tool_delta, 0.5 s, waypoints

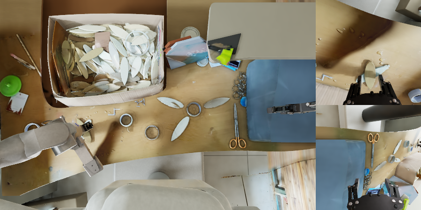R 388 862 133, -58 81 1, -81 -58 -4, 68. L -268 967 77, -7 99 11, -85 0 -53, 44. Camera 988, 0 98 17, 100 0 0

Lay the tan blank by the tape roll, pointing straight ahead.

R500500500500500500502 L501500505500500500501
